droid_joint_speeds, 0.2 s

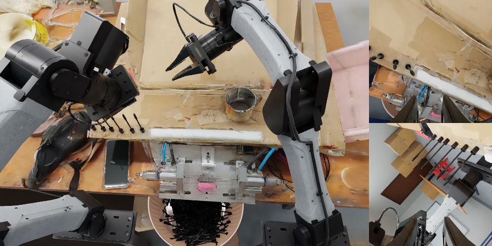R joints 27 138 142 -96 -68 40, 331 74 290, -43 82 -38, -48 -56 -68, 23. L joints -30 67 81 -77 -8 -60, 226 166 318, 45 -10 -89, 45 -83 33, 23. Camera -81 -4 778, 48 7 -87, 7 -100 -4

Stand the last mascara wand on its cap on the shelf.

[0.00, 0.00, 0.00, 0.00, 0.00, 0.00, 0.75, 0.01, 0.00, 0.01, 0.00, 0.01, 0.01, 0.76]
